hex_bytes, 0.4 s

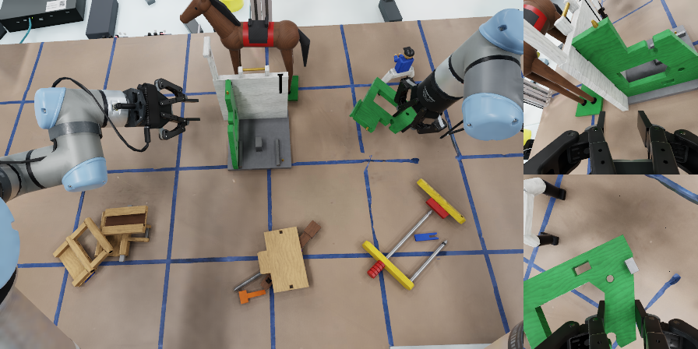R 299 701 441, -21 97 11, 51 20 -83, 35. L -202 677 474, 70 60 38, 2 51 -86, 39. Camera 791, -5 91 40, 100 5 0

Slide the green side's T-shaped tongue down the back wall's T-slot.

22C7317CF80F538970FFF8008008008008008008CB
